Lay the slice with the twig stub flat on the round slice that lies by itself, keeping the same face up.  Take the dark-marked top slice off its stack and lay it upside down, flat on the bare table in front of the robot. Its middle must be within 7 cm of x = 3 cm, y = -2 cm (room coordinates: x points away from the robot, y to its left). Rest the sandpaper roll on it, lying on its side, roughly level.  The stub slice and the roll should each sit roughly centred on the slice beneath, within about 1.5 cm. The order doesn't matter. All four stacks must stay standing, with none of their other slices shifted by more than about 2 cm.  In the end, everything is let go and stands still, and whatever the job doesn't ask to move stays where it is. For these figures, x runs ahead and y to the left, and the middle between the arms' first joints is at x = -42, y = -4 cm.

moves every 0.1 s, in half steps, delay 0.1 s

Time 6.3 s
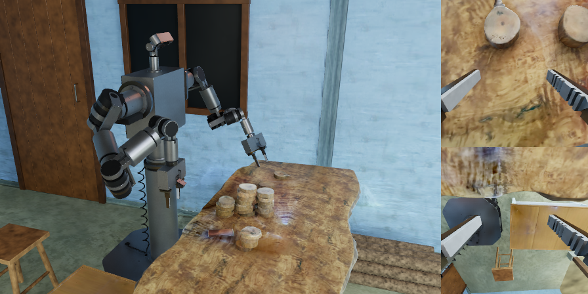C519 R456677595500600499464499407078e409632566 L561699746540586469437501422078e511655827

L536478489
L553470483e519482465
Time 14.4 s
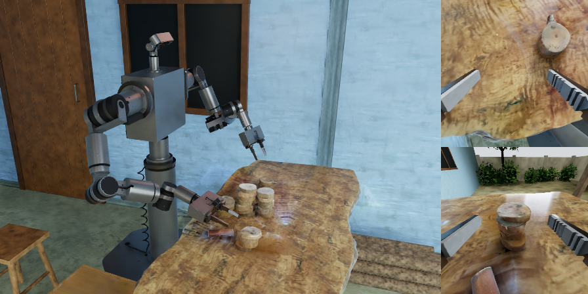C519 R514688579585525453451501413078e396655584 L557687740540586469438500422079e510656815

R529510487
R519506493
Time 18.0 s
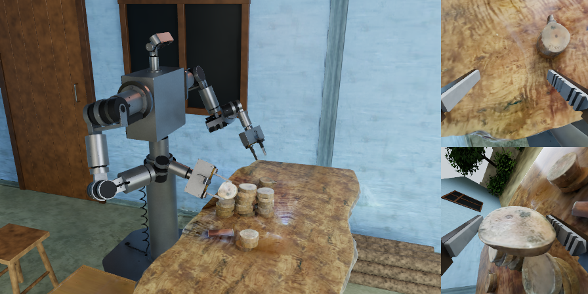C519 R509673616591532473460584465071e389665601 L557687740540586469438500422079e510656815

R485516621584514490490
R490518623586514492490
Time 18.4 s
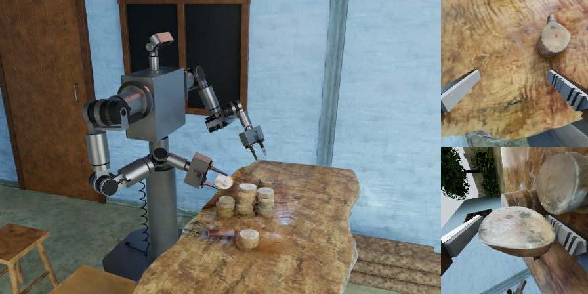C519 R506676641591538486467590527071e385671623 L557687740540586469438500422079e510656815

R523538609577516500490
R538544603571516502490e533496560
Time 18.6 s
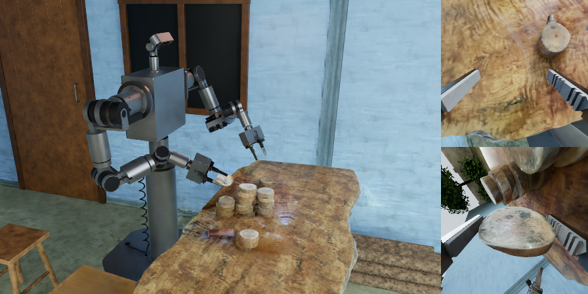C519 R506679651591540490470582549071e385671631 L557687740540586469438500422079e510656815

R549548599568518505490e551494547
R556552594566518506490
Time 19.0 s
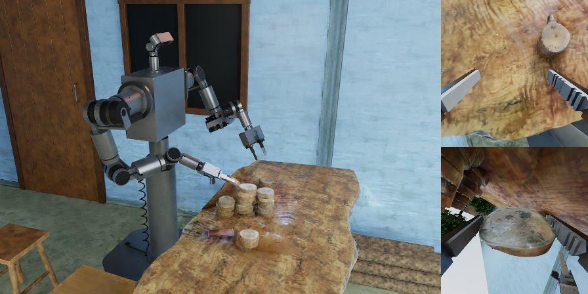C519 R516690672589546500477543587071e393670644 L557687740540586469438500422079e510656815

R546550579552516509507e564484517
R539546560539512507500
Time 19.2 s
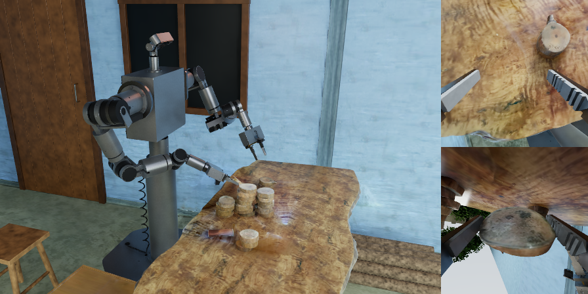C519 R523697683587549506485515598071e401667650 L557687740540586469438500422079e510656815

R520542537523506504500
R506534517509502501500
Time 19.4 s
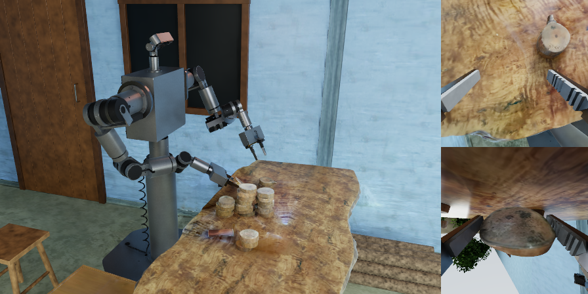C519 R526702689586550509489502599071e406666650 L557687740540586469438500422079e510656815

R495528504e516502473
R489522500e515504465
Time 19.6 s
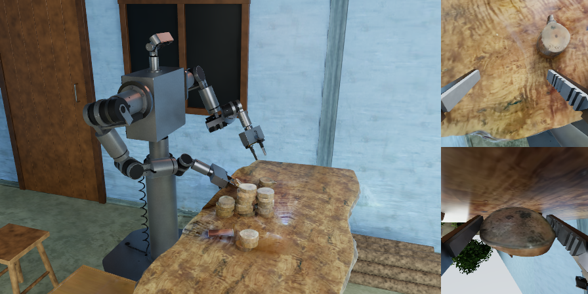C519 R526706691586550510489499599071e407666650 L557687740540586469438500422079e510656815

R490518495
R490514497
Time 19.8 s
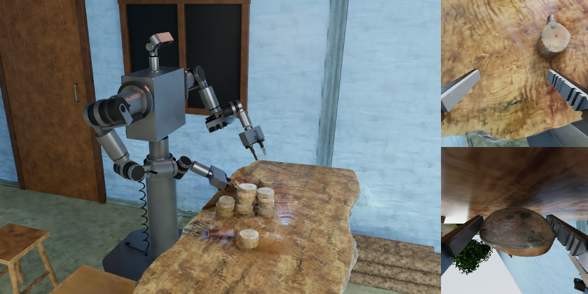C519 R525708691586550510489500599071e408666646 L557687740540586469438500422079e510656815

R493508498
R496506500e516500475
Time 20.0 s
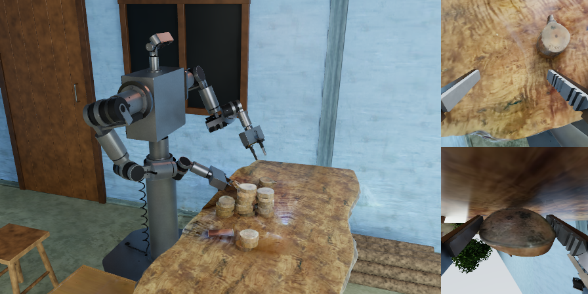C519 R525708691586549510489500599072e408667645 L557687740540586469438500422079e510656815

R498504501e519500476
R499502496
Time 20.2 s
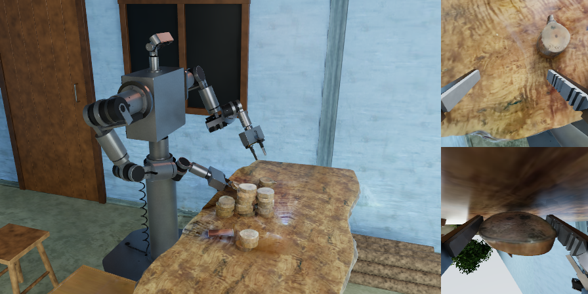C519 R524709691586550510489499599072e409667643 L557687740540586469438500422079e510656815

R500500500
hold
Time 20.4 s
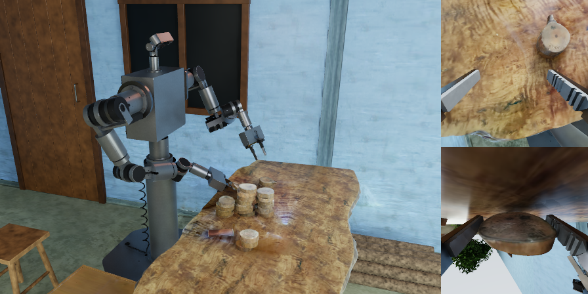C519 R524709690586550510489500599072e410667642 L557687740540586469438500422079e510656815

hold
R497504499
R496508500
R497508499
R497506499e515498482
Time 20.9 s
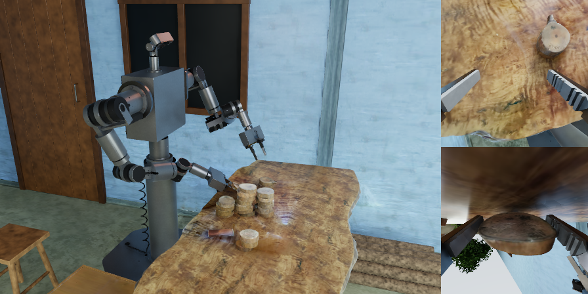C519 R524710690586549510489500599072e410667642 L557687740540586469438500422079e510656815

R497504499500500500514e520498478
R499504496500500500507
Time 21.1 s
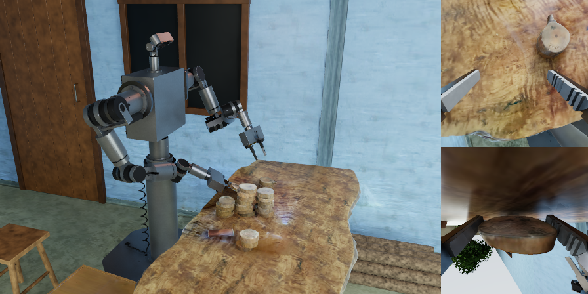C519 R523711691586550510489500599073e411667641 L557687740540586469438500422079e510656815

hold
hold
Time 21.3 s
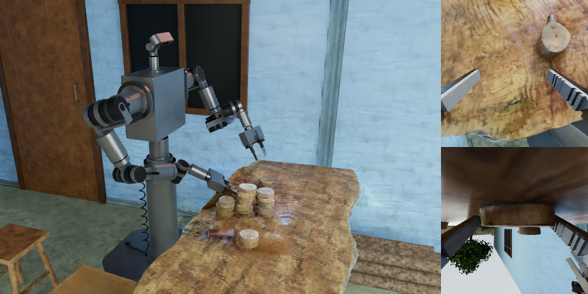C519 R523711690586550510489500599078e412666640 L557687740540586469438500422079e510656815

hold
hold
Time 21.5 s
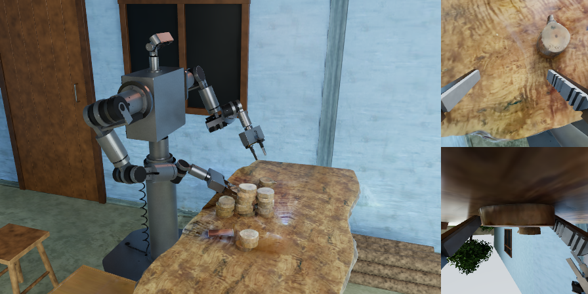C519 R523711690586550510489500599078e412666640 L557687740540586469438500422079e510656815

R498492501499500503500
R496484500
R488466490498500507500
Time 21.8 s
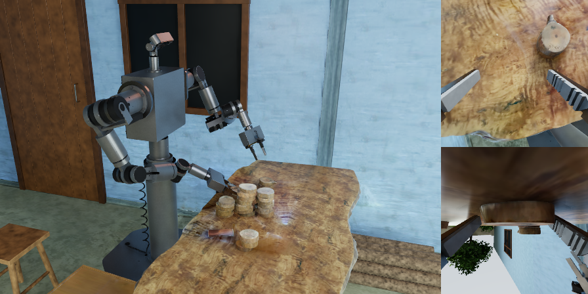C519 R522710690586551510489500599078e411667639 L557687740540586469438500422079e510656815

R480452480498500511500e507500472
R473446455497500516500e511500453
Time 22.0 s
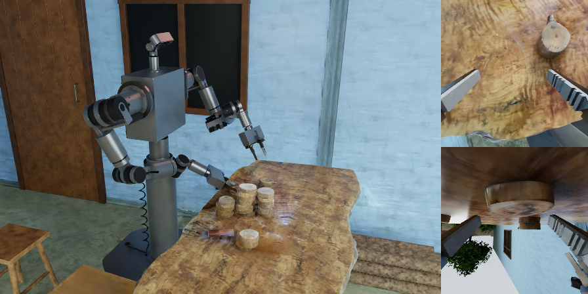C519 R521706689584553509489501599078e411667638 L557687740540586469438500422079e510656815

R471442432491498516500
R468444414493498515500
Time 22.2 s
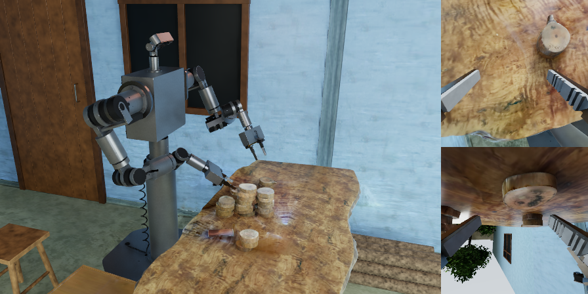C519 R518700683581558508488502599078e412667633 L557687740540586469438500422079e510656815

R466446402492498514500
R465452393492498514484
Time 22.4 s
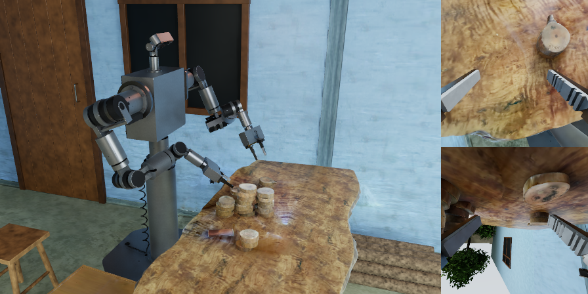C519 R515695676578562508487504599078e412667629 L557687740540586469438500422079e510656815

R465458393493498515484e507490431
R466470389495500517500
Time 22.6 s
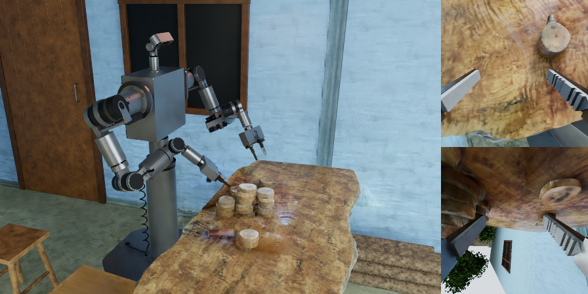C519 R511689662574567506486507599064e412666620 L557687740540586469438500422079e510656815

R463478388497502516500
R462486384499504515500
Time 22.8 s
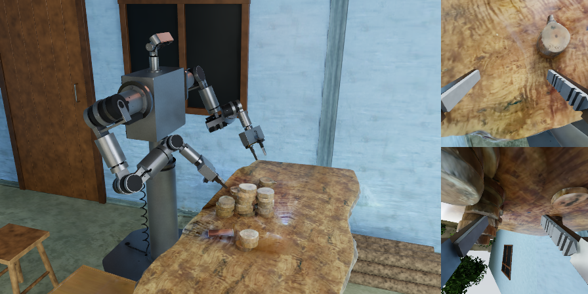C519 R507686651570572505486507599062e412665613 L557687740540586469438500422079e510656815

R462490384502506516500
R464500383502506516500e476492451
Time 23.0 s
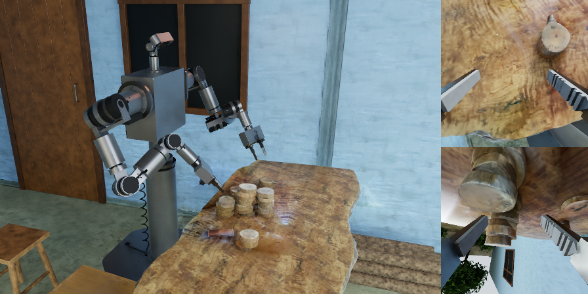C519 R504685641567574504486507599062e411664607 L557687740540586469438500422079e510656815

R468508384502506516500e473492457
R471520385504510518500
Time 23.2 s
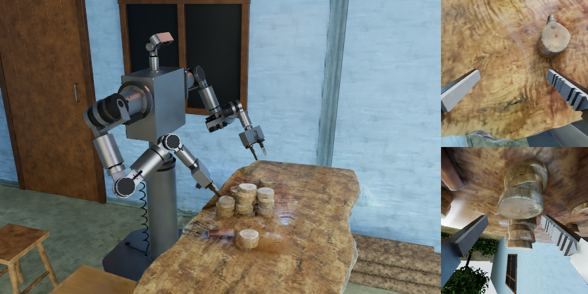C519 R500684629562578503488506599062e409663601 L557687740540586469438500422079e510656815

R476526383504512518500
R482534392504510516500
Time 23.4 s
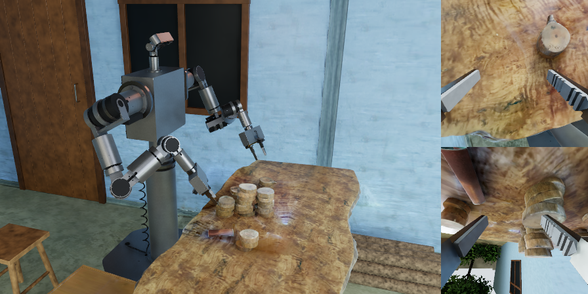C519 R496687614555583502492503600062e405661595 L557687740540586469438500422079e510656815

R488538402503510514500
R497540429503508509500
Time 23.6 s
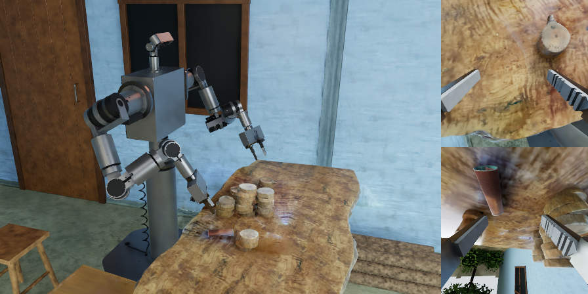C519 R495691602551586501496501600062e403659591 L557687740540586469438500422079e510656815

R508540452503504508500
R511532477
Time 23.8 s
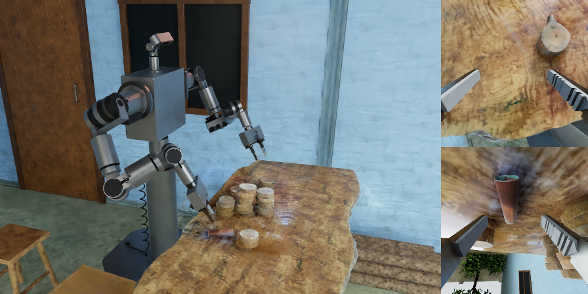C519 R495695595548588500499500600062e402658588 L557687740540586469438500422079e510656815

R511520494e502506512
R504510500e500508513
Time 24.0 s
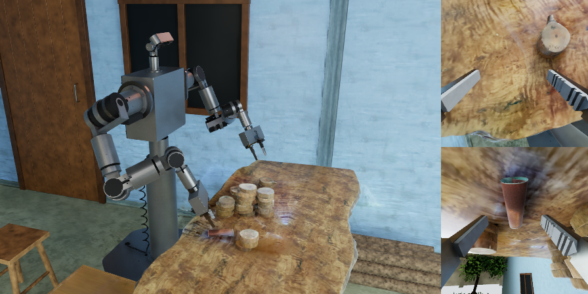C519 R496698593547589501499500600062e403658588 L557687740540586469438500422079e510656815

hold
hold
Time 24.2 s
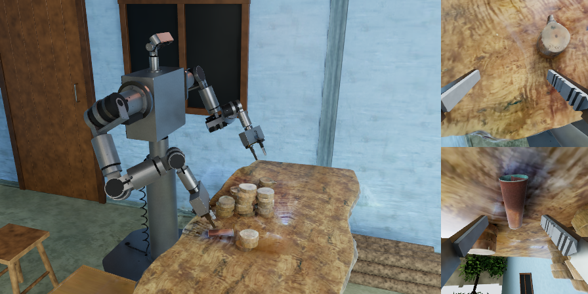C519 R496699593547588501499500600062e403659589 L557687740540586469438500422079e510656815

hold
R506510500
R511518500
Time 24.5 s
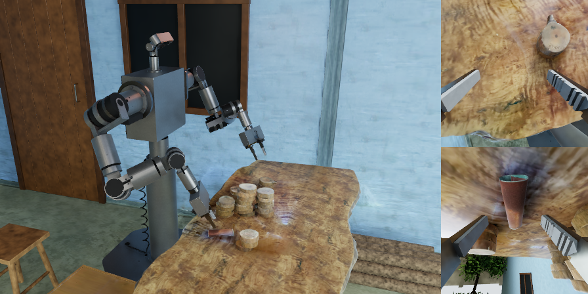C519 R496699593547588501499500600062e403659589 L557687740540586469438500422079e510656815

R518530502
R526542501
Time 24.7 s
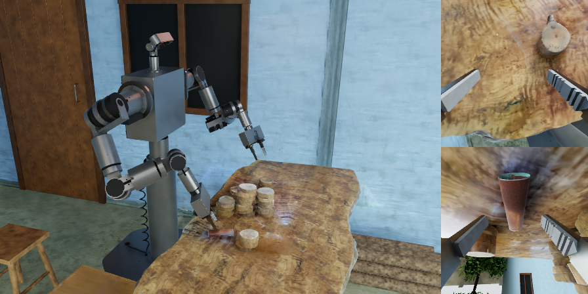C519 R497701593547588501499500600062e403659590 L557687740540586469438500422079e510656815

R524540502
R520536501
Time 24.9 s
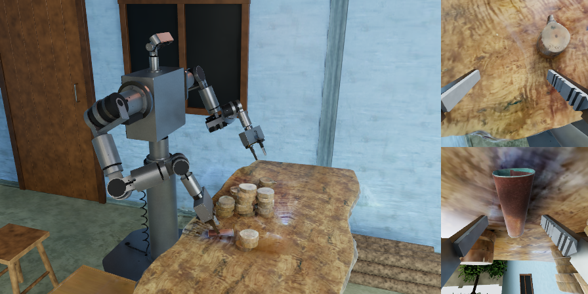C519 R500706593547589501499500600062e405660592 L557687740540586469438500422079e510656815

R513526501
R509514501
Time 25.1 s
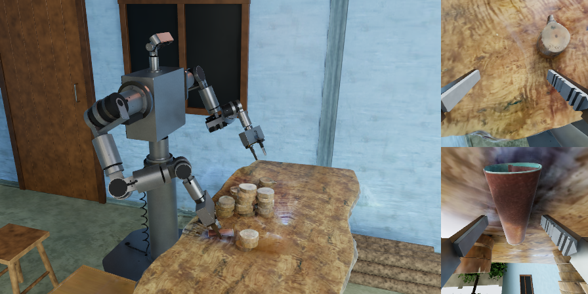C519 R502709594546589501499500600062e405660592 L557687740540586469438500422079e510656815

R504506500500500500464
R502502499500500500464
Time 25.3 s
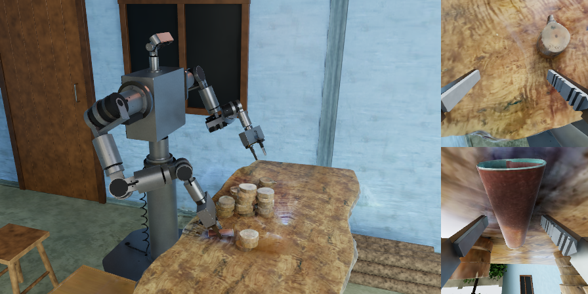C519 R503711594546589501499500600052e406660593 L557687740540586469438500422079e510656815

R500500500500500500484
hold
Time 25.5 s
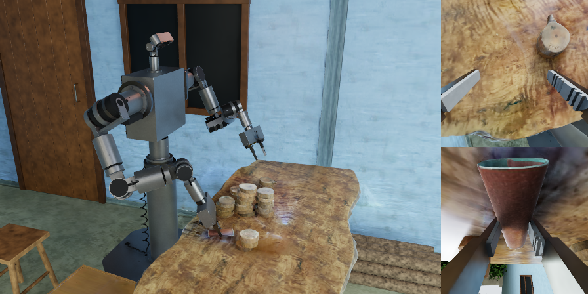C519 R503711594546589501499500600026e406660593 L557687740540586469438500422079e510656815

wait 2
R501488504
R503476508
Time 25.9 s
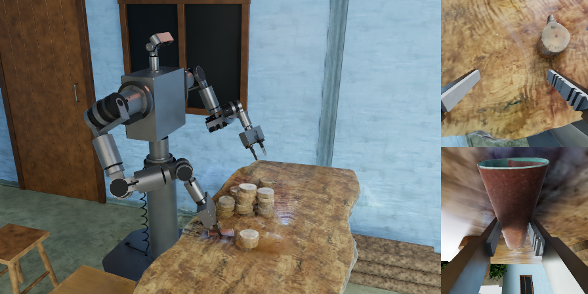C519 R503711594546589501499500600026e406660593 L557687740540586469438500422079e510656815

R500450528
R494430547
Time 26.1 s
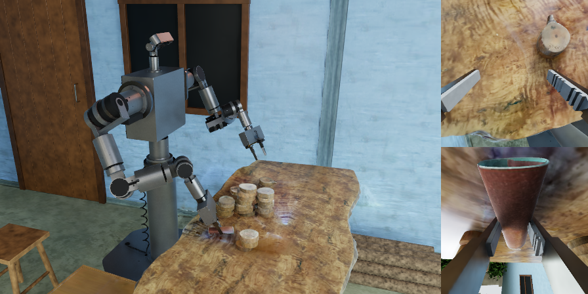C519 R503707595546589501499500600026e407660593 L557687740540586469438500422079e510656815

R489422568501500497500
R486422584503500497500
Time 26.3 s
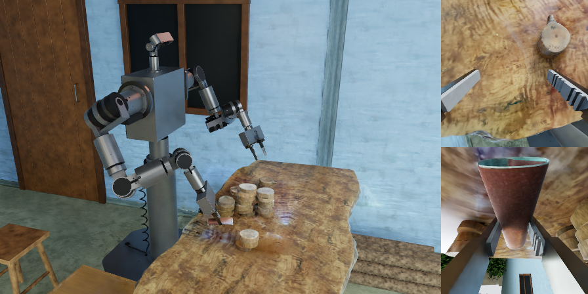C519 R502699601547589501499499600026e409660594 L557687740540586469438500422079e510656815

R485428593
R488434596501500497500
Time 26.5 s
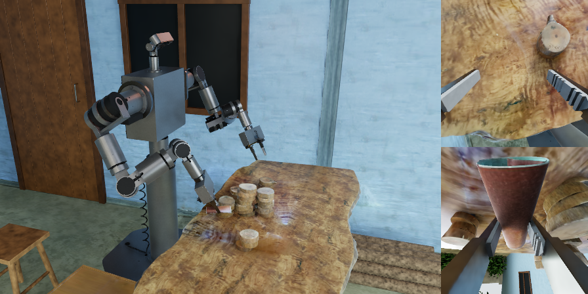C519 R501693608547588502499498600026e412660596 L557687740540586469438500422079e510656815

R500458604501498497500
R508480610499496498500
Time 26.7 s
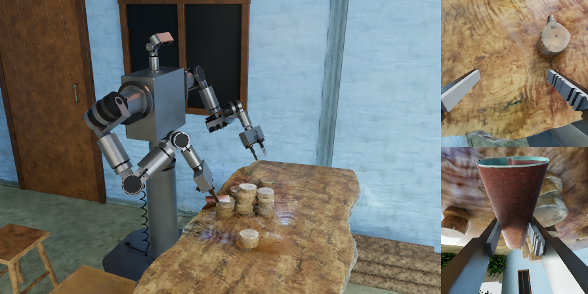C519 R499686618548588502500498600026e416660600 L557687740540586469438500422079e510656815

R515498616498494501500
R519506621498492501500
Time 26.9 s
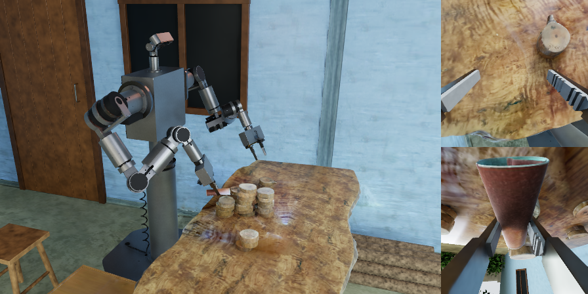C519 R501684633548588503498498600026e422660609 L557687740540586469438500422079e510656815

R523512620500492500500
R526514616500494500500
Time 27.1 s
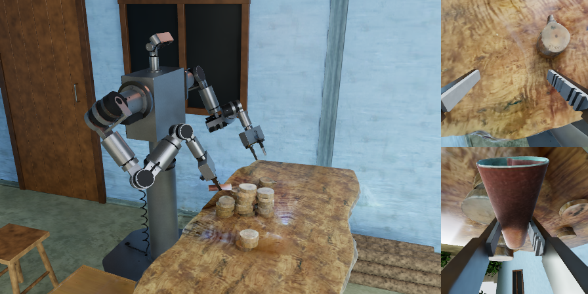C519 R503685646548588504495499600026e426660616 L557687740540586469438500422079e510656815

R536524610500494500500
R547532604498494501500
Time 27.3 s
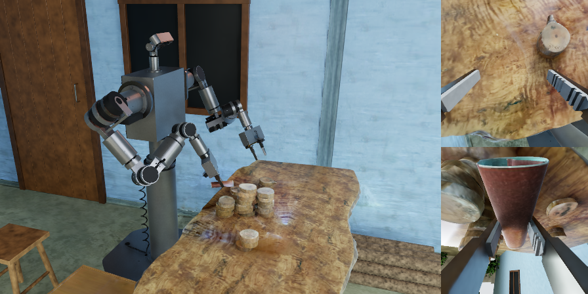C519 R505686655548588504494499600026e428659622 L557687740540586469438500422079e510656815

R554538600498494501500e547466540
R557540598500492500500e552456536
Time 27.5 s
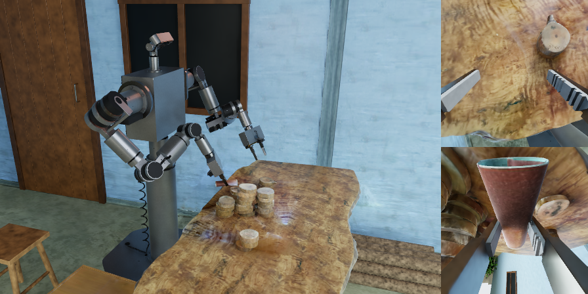C519 R511691669547588505491499600026e433656629 L557687740540586469438500422079e510656815

R556542588498492501500
R551540588
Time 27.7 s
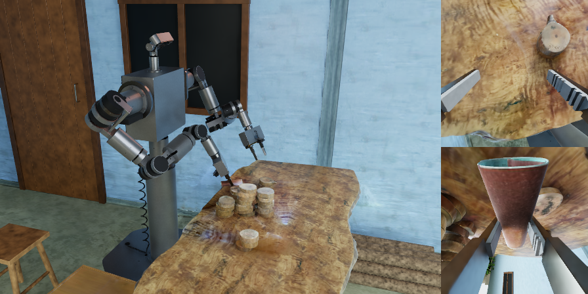C519 R517696678547588506489500599026e438652633 L557687740540586469438500422079e510656815

R534538564
R520536544500496500500e532462507
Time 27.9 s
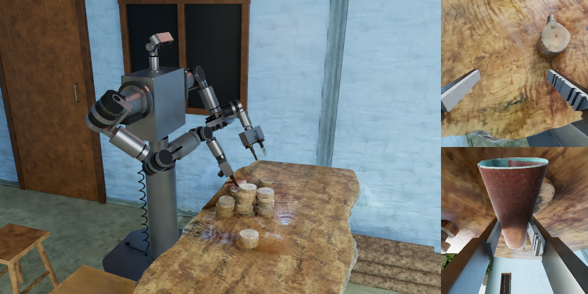C519 R522700687547588506487500599026e442648639 L557687740540586469438500422079e510656815

R511530519e524474495
R506522504
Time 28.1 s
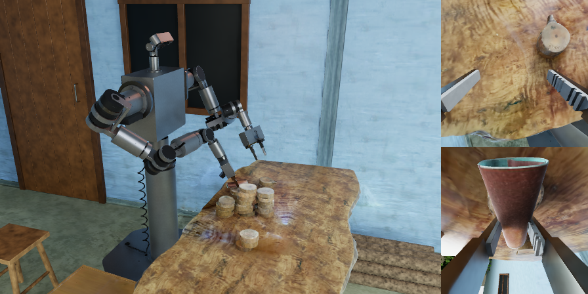C519 R523703691546588507486500599026e444645640 L557687740540586469438500422079e510656815

R500516500
R500510500
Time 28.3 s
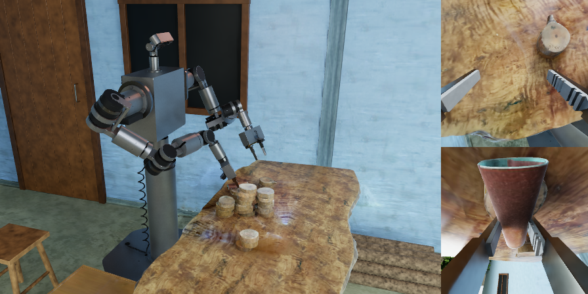C519 R524706691547588507486500599026e445644640 L557687740540586469438500422079e510656815

R500504500e511490490
Re511488490
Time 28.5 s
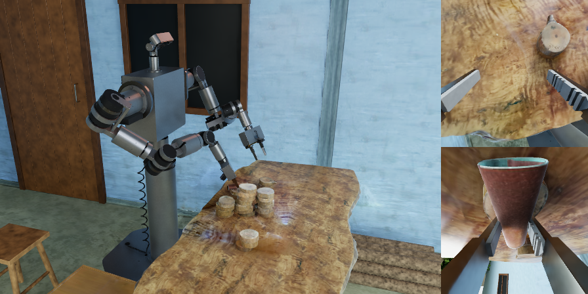C519 R524707691546588507486500599026e445644639 L557687740540586469438500422079e510656815

hold
hold
